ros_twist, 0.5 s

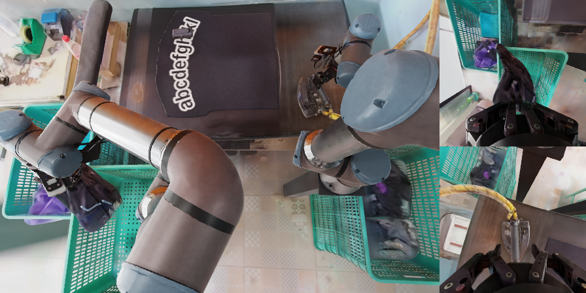R 361 -253 158, 0 0 -100, -31 95 0, 75. L -82 650 313, -37 16 -91, 8 -98 -20, 9. Camera -134 98 1036, 25 8 -96, 2 -100 -8

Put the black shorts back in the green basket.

right_twist: {linear: {x: 0.000, y: 0.000, z: 0.000}, angular: {x: 0.00, y: 0.00, z: 0.00}}
right_gripper: {position: 0.076}
left_twist: {linear: {x: 0.046, y: -0.010, z: -0.256}, angular: {x: -0.01, y: 0.04, z: 0.46}}
left_gripper: {position: 0.000}
